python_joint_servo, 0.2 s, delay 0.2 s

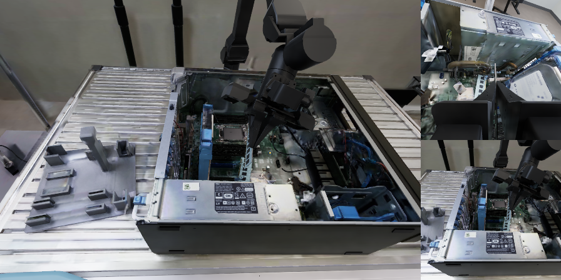R joints 44 98 67 -15 25 1, 377 262 156, 75 13 -65, 40 -87 30, 0. Camera 668 330 471, -57 -34 -75, -56 82 6
arm.servo_j([0.768, 1.717, 1.175, -0.266, 0.442, 0.022])
arm.gripper.move(0.000)

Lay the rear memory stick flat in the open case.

arm.servo_j([0.769, 1.712, 1.122, -0.230, 0.440, 0.025])
